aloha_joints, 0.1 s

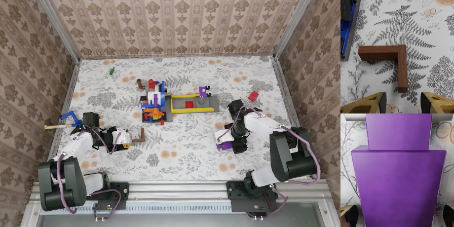R joints 12 84 41 -46 -1 -89, 213 -259 14, 0 1 -100, 98 20 0, 76. L joints 9 69 29 -37 44 92, 207 218 59, 24 -67 -70, -97 -10 -24, 32. Camera -158 1 948, 49 3 -87, 0 -100 -3
[0.158, 1.202, 0.500, -0.643, 0.772, 1.606, 0.34, 0.215, 1.474, 0.723, -0.807, -0.018, -1.562, 0.82]

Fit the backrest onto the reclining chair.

[0.158, 1.202, 0.500, -0.643, 0.772, 1.606, 0.35, 0.215, 1.475, 0.723, -0.806, -0.018, -1.562, 0.79]
